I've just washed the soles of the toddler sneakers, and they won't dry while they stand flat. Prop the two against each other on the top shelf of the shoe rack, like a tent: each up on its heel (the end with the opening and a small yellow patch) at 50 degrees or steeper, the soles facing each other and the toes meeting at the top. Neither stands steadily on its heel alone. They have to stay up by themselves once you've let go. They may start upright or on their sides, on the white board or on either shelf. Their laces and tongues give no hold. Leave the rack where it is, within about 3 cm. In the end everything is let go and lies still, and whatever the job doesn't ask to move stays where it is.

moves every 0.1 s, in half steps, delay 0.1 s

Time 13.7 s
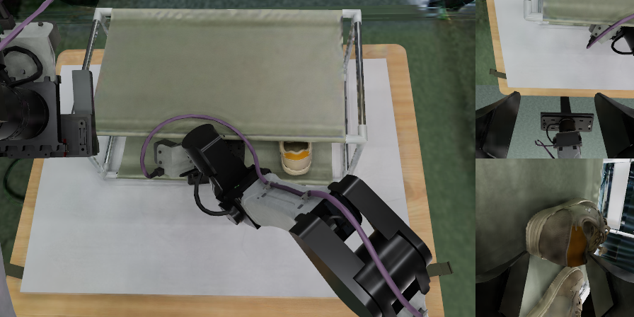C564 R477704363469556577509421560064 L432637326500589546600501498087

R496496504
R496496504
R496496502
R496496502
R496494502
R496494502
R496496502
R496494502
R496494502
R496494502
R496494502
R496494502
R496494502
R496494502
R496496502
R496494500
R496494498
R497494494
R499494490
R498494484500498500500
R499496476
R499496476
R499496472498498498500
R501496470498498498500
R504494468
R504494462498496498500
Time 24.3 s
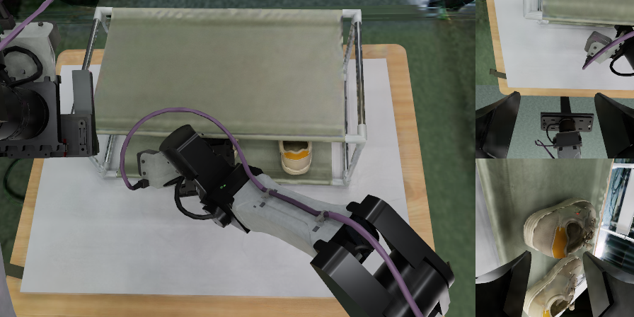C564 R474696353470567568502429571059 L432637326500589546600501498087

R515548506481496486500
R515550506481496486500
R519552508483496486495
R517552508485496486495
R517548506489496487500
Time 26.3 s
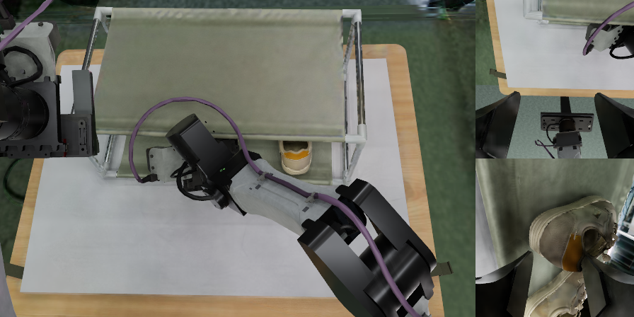C564 R476704356473574561498436577055 L432637326500589546600501498087

hold
R500500496
R501500494
R501500488500498498500
R502500484
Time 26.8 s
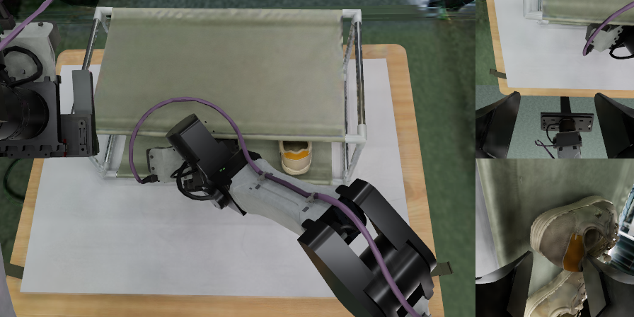C564 R476704355473575561497436577055 L432637326500589546600501498087

R502498478498496498500
R503498472
R506498466498494498494
R504496460498494496494
R500490460498494498500
R499490458498494498500
R501492458498494498500
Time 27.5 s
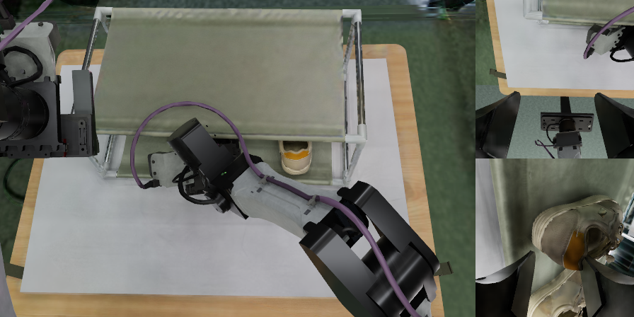C564 R477704353473575560495437577050 L432637326500589546600501498087

R501492456498494498500
R501492456498494498500
R501494458498494498500
R502496464
R501496470
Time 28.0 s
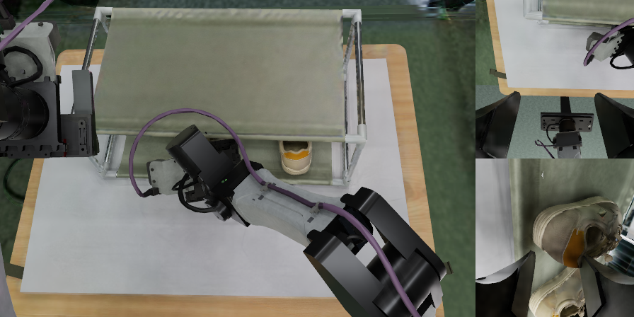C564 R477704350472576559493437577050 L432637326500589546600501498087

R503496472
R503498472
R503498472
R501496474
R503498474
R503498474
R501496474
R503498474
R501496474
R501498474
R503496474
R501498474
R503498474
R503498474
R503498474
R501498474
R501496474
R502498478
R502498480
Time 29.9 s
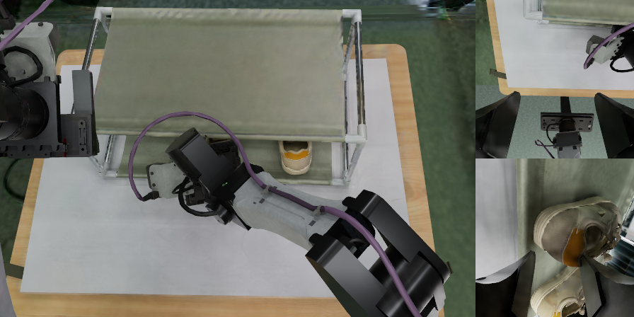C564 R477703349472575559492437577050 L432637326500589546600501498087

R502498480
R502498482
R502498482
R502498482
R502492482
R502486482500498502500
R502478480
R502470480502498504500
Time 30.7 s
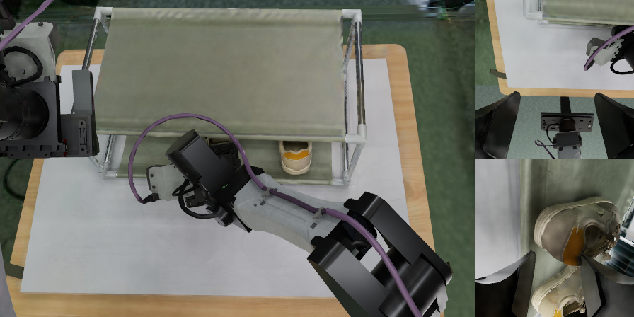C564 R477703347472576559492437577050 L432637326500589546600501498087

R499466474504496504504
R498464468503496506500
R496470461502494504505
R496472459502494504500
R496480463504504515500
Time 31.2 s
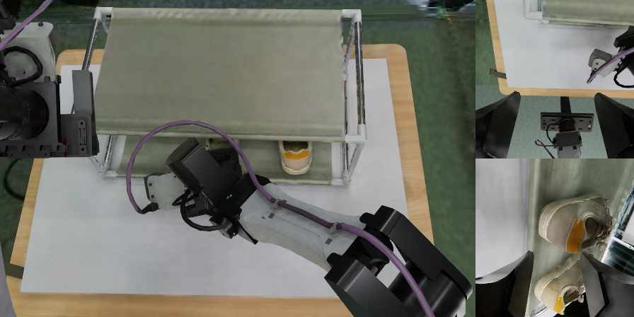C564 R477698342468574559490436576055 L432637326500589546600501498087

R496488467507514525500
R490490481512524538500
R482482496517532548500
R481472510522538555500
R482464518526540559500
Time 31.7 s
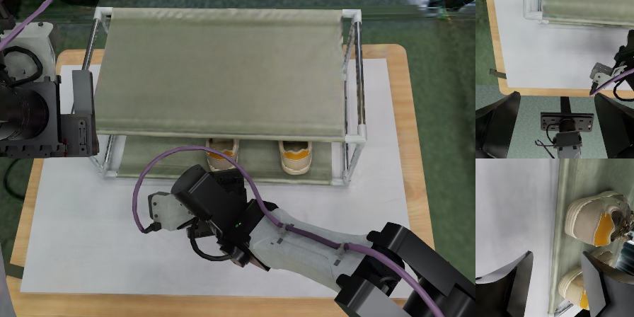C564 R477702333464571561504436577055 L432637326500589546600501498087

R481460522527542561500
R483458526527542561500
R483456528527544563508
R485458528527544563508
R489464529525544563511
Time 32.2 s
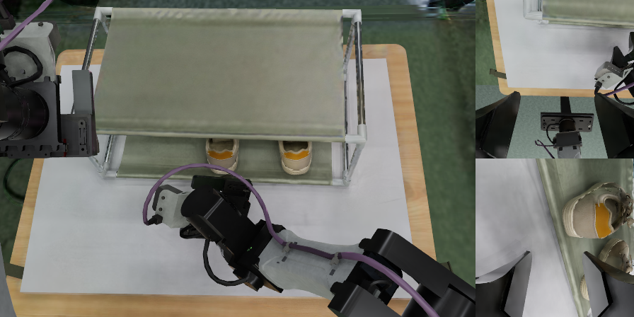C564 R476701334461554575536435566062 L432637326500589546600501498087

R491472527523544561506
R495482528522542559509
R499490526522542559506
R501488526522542559509
R501486526522544559506
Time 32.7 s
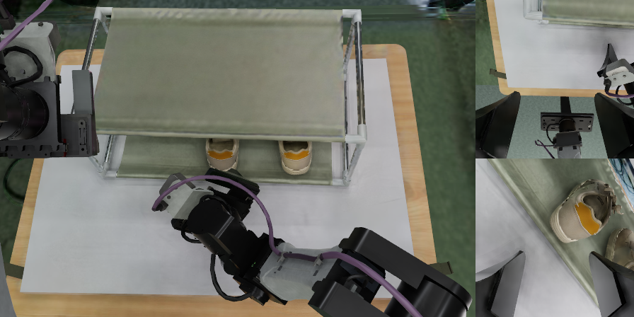C564 R475701337464537585563443552074 L432637326500589546600501498087

R503482527521544561509
R505482525521542561506
R507484525521542561506
R510486523521542561500
R510486521520540559500
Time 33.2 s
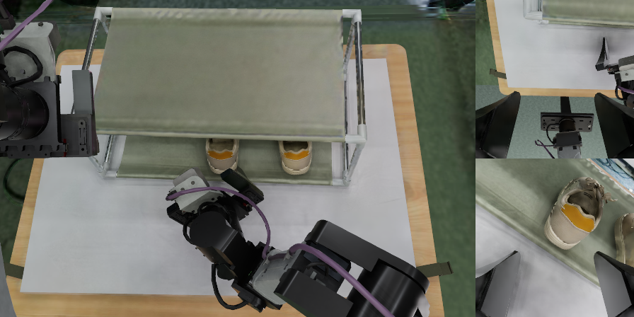C564 R475702340476520595587461530086 L432637326500589546600501498087

R508480523520538557500
R504474523520536555500
R500472522519532550500
R500474520517528544500
R502478516514524540500
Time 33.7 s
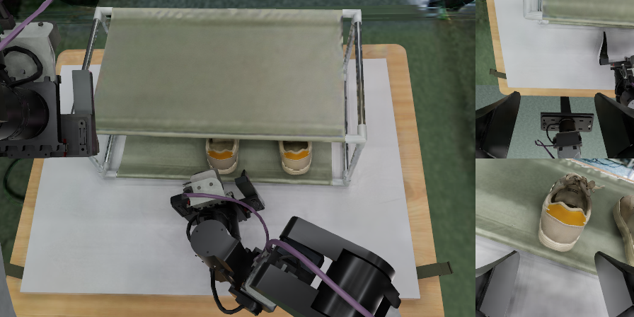C564 R476702343488509599597480514086 L432637326500589546600501498087

R502484514511520529500
R501486510510514523500
R499488508508512519500
R499490508508510515500
R497490506506508515500
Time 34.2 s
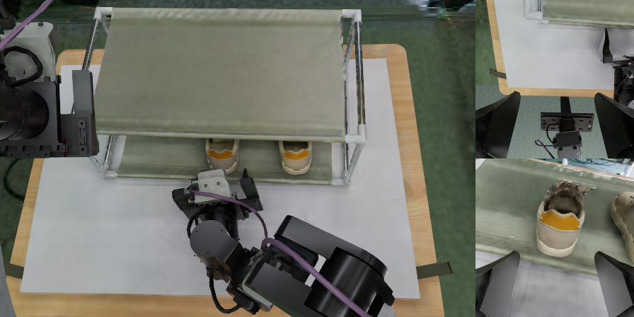C564 R476701343493506600599487508086 L432637326500589546600501498087

R497492506507508513500
R497490506507508513500
R497490506507508513500
R497492506507508513500
R497492508507508513500
R497492508505508513500
R499492508505508513500
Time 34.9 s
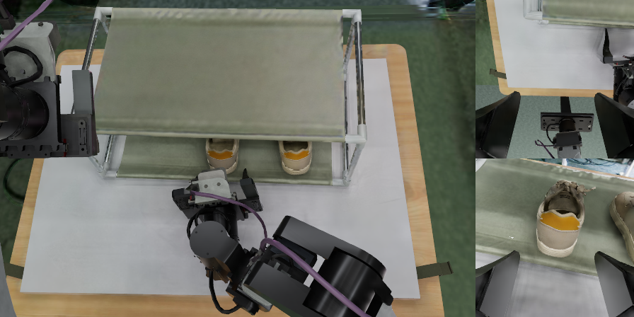C564 R476701343493506600599488508086 L432637326500589546600501498087

R499492506505508511500
R499492506505506511500
R499492506505506511500
R499492506505506511500
R499492506505506511500
R499492506505506511500
R499492506505506511500
R499496506503506506500
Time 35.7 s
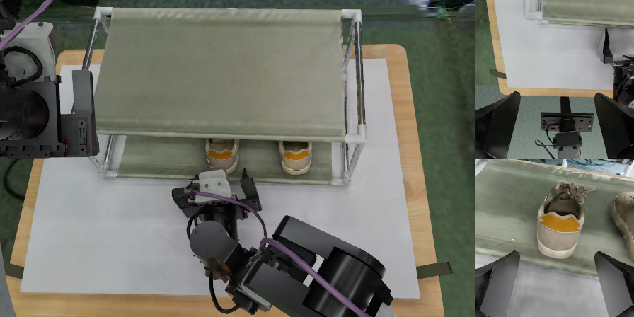C564 R476700344494504600599491506086 L432637326500589546600501498087

R502498502504504504500
hold
hold
hold
hold
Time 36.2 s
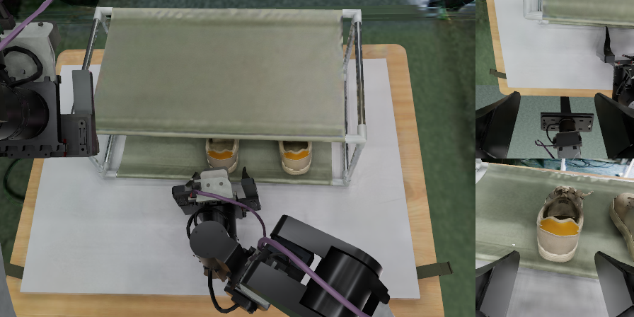C564 R476699344495503600600493505086 L432637326500589546600501498087

hold
hold
hold
hold
R499504512500502500500
R500508522500504500500
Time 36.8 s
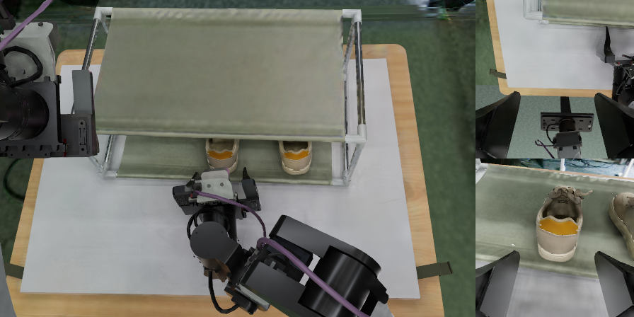C564 R476700344496503600600493504086 L432637326500589546600501498087

R500512538500508502500
R503512543502510502500
R510510537500508500500
R514512534500508500500
R513508532500508500500
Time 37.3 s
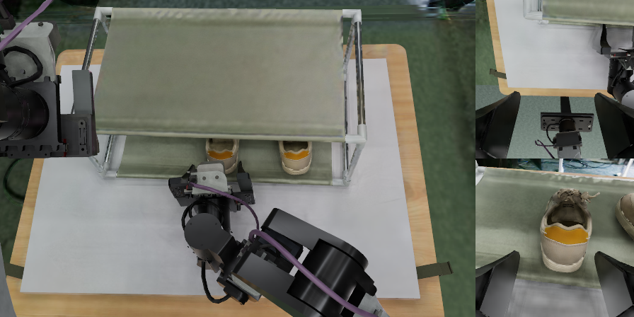C564 R475702349499501600600495501086 L432637326500589546600501498087

R508508533500506500500
R511506529500506500500
R511508527
R511508525500506500500
R509508527
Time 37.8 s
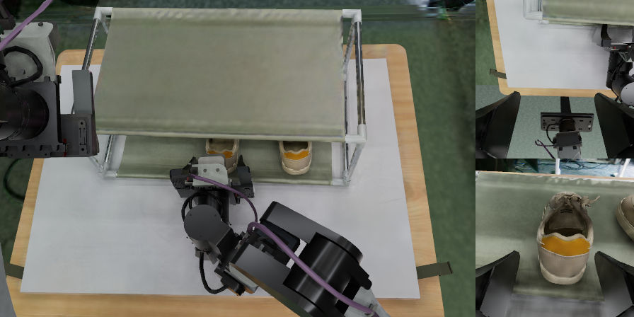C564 R474703354501500600600496499086 L432637326500589546600501498087

R510508523
R510504519
R511504513
R509504511
R509504511
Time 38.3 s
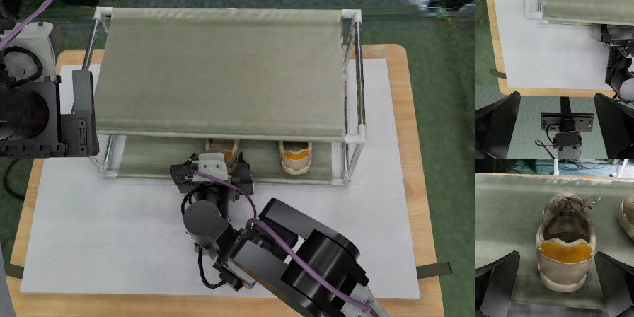C564 R475703355503500600600497497086 L432637326500589546600501498087

R509504511
R509504511
R509504511
R507504509
R504504504
R500504502
R498504500
R498504500
R498504500
R498504500
hold
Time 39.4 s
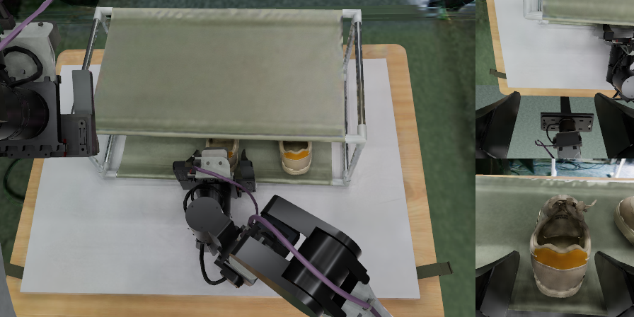C564 R476703357504500600600497496086 L432637326500589546600501498087

hold
hold
R498500500500500500460
R498500500500500502460
R498498500500500502460
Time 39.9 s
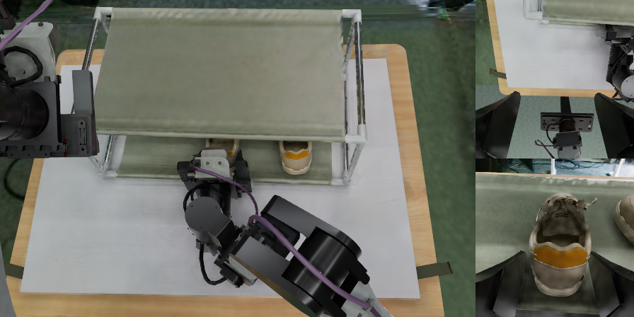C564 R476704357504501600600496496061 L432637326500589546600501498087

R498498500500500502460
R498498500500500502460
R498500500500500502460
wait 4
R498490498
R498480498504500504490
R499472492504498504490
R499464488503498506490
R498456482503496506490
R499448476505496507490
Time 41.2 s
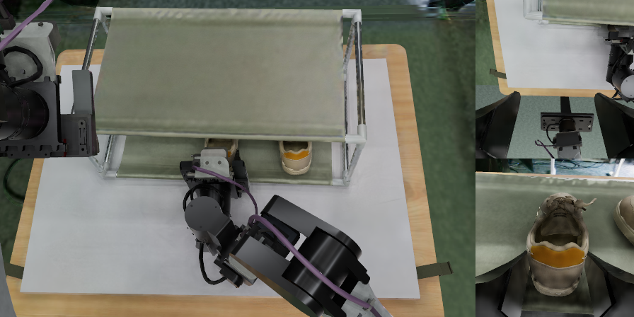C564 R476704356504501600600496496061 L432637326500589546600501498087

R499442470505494507490
R496438465507494507490
R491442469507494509490
R489450477507494509490
R494456485507496509490
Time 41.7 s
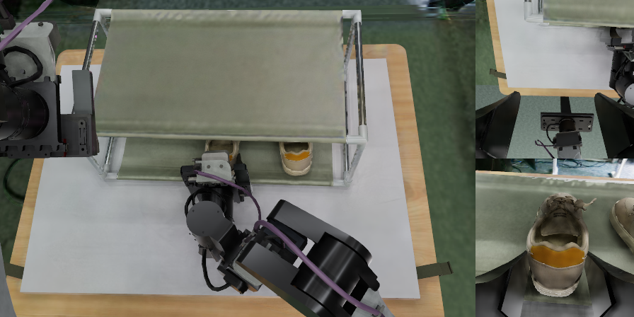C564 R476701353501502600600495499061 L432637326500589546600501498087

R497458490507498509490
R497456490507498509490
R497454492507498509490
R495456491507498509490
R495454491507498509490
R495454491507498509490
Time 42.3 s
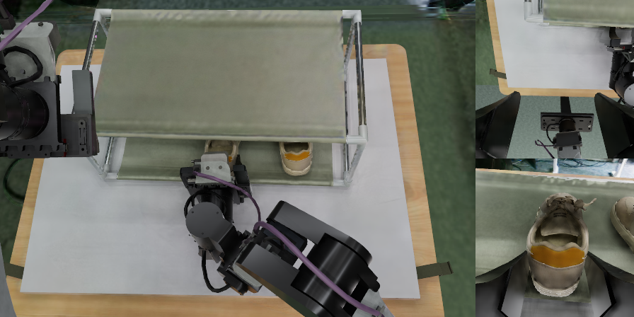C564 R477701353502503600600494499061 L432637326500589546600501498087

R495452491509498511490
R495452491509498511490
R495452491509498511490
R495450491509498511490
R495450491509498511490
R495450491509498511490
R495452491509498511490
R495452491509498511490
R495454493509498511490
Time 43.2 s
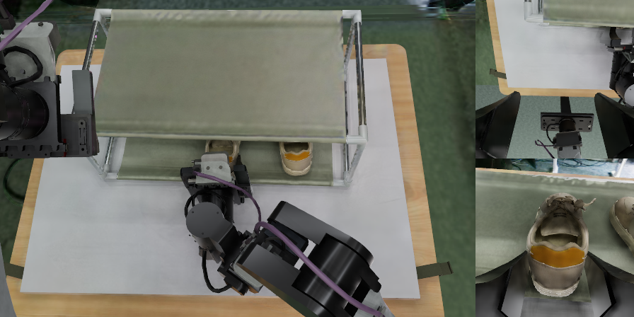C564 R477700352501502600600494499061 L432637326500589546600501498087

R495462491507498509490
R495464491507498509490
R495464493507498509490
R493464493507498509490
R493464493507498509490
R493464493507498509490
R493464493507498509490
R485452470509492509490
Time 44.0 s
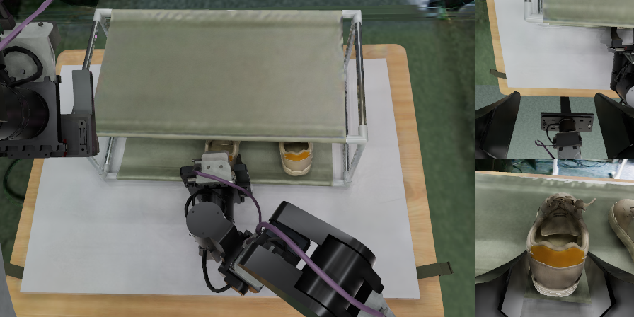C564 R477700352501502600600495499061 L432637326500589546600501498087

R480442447509486511490
R476440429509480509490
R474440425507476509490
R477448433507478507490
R477454431507474507490
